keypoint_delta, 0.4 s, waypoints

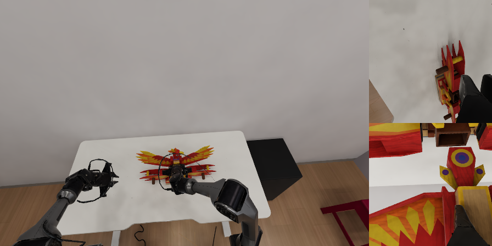R -52 870 412, -8 71 70, -100 -2 -9, 31. L -345 828 327, 24 90 36, 6 -39 92, 15. Camera 1073, -1 77 63, 100 1 0

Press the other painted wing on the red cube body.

R502517498474496500536499506 L500500500500502496500498505
